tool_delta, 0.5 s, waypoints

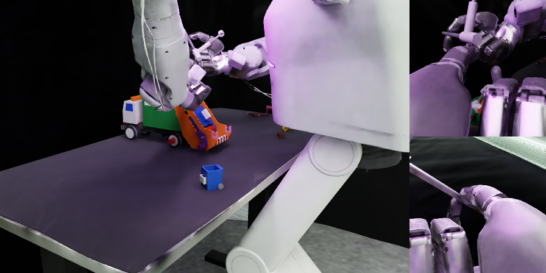R -50 8 1129, -48 -59 -65, 81 -58 -7, 4, tips -34 -88 193, -31 -98 191, -18 -75 99, 1 -78 91, 19 -87 80. L -25 97 1044, 46 -47 75, 14 87 47, 29, tips -44 77 197, -42 114 197, -17 75 101, 3 76 93, 21 82 84. Camera 338, 0 26 97, 100 0 0

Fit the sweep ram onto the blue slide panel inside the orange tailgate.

R500500500500500500496t500500500 L506489507540462461503t500500500i500500500
